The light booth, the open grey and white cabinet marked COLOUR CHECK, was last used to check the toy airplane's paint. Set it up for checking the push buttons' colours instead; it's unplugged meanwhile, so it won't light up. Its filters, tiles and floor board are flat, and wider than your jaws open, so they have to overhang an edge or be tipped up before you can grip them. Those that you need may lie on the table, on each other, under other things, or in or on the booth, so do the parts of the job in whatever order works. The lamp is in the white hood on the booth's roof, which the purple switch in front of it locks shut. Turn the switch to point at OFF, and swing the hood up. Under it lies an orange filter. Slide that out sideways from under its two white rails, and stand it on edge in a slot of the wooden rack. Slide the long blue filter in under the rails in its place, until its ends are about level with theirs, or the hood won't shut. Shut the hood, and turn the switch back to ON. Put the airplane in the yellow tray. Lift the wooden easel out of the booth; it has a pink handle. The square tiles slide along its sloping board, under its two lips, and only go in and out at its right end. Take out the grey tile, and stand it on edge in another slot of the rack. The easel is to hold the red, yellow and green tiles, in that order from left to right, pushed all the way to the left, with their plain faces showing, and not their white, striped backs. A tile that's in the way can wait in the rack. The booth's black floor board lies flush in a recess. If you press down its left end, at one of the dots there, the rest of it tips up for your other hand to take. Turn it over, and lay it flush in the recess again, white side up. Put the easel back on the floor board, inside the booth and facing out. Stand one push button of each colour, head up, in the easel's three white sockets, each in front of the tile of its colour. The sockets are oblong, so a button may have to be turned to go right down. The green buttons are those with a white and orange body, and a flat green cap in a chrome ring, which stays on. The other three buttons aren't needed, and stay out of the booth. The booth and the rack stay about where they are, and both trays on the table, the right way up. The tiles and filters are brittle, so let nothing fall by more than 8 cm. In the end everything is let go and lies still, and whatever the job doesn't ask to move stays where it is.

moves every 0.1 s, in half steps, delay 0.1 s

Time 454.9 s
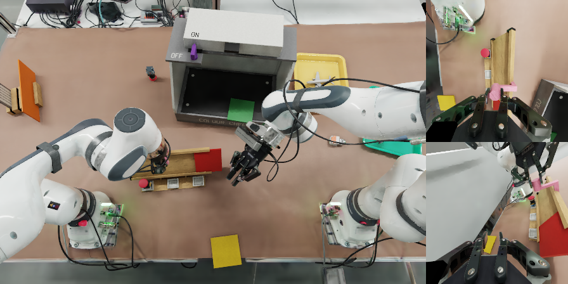C570 R513711286442540429450551570030e618595286 L452715310501600500490500600026e374605228

R517446427511460489500 L500522500
R517448427511458487500 L500522500
R517450427513456487500 L500522500
R519454427513454485500 L500522500
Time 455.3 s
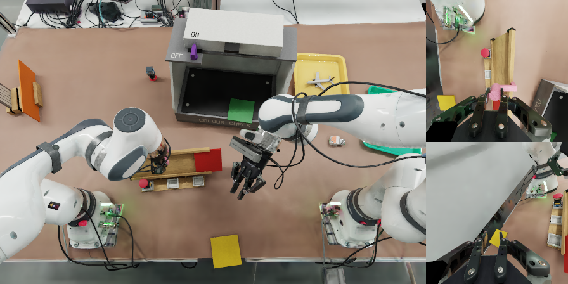C570 R518703271463546419435549558030e623594281 L452715310501600500490500600026e374605228

R521456428515454485500 L500522500
R522460430515454485500 L500522500
R524464430517452485500 L500522500
R528468432518452483500 L500522500
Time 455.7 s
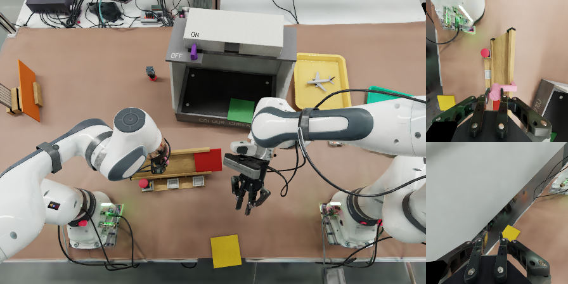C570 R522698260484552416425549544030e624593279 L452715310501600500490500600026e374605228

R530470434518452483500 L500522500
R531474441518452482500 L500522500
R533478445520452482500 L500522500
R535484449520452482500 L500522500
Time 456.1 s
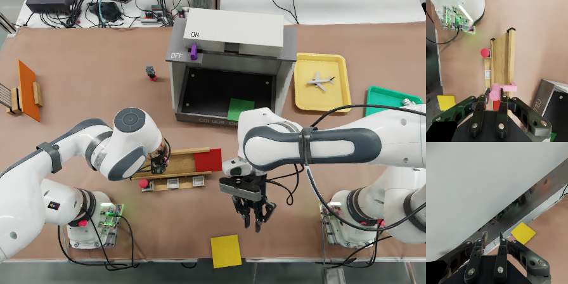C570 R531693247513558420418551525030e623593277 L452715310501600500490500600026e374605228

R532490453520452482500 L500522500
R532498457520450480500 L500522500
R530504460522450478500 L500522500
R529508466522452478500 L500522500
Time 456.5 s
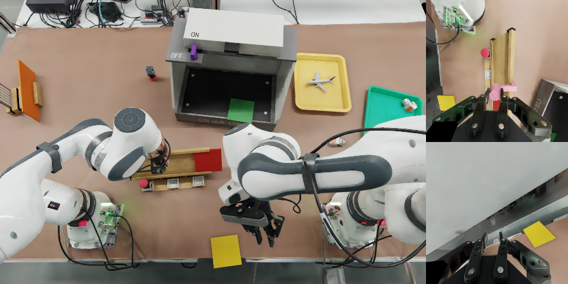C570 R539691239534563430417555509030e621594275 L452715310501600500490500600026e374605228

R527512470522452478500 L500522500
R526514476522452478500 L500522500
R526514480522452478500 L500522500
R523516486524454478500 L500522500
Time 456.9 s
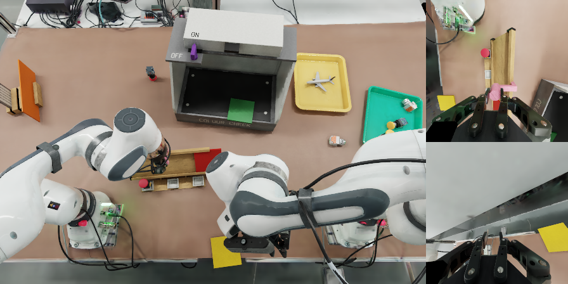C570 R548692233556564447422562492030e615595274 L452715310501600500490500600026e374605228

R521516490524454478500 L500522500
R519518494526454478500 L500522500
R516520495526454478500 L500522500
R510522499528454478500 L500522500
